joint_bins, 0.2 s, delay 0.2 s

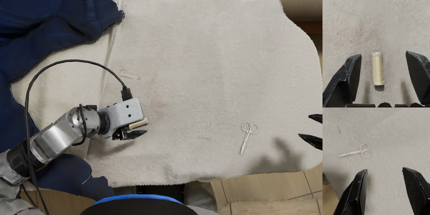R joints 37 -80 -31 11 50 -5 74, 196 -320 152, 47 58 -67, 80 -60 3, 39. L joints -40 60 -43 -29 -41 48 -31, 240 34 57, 16 -67 -72, -97 -23 -1, 49. Camera 100 -14 710, 25 -1 -97, -3 -100 0

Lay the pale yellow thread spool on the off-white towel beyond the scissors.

128 128 128 128 128 128 128 125 133 129 128 132 131 121 128 155
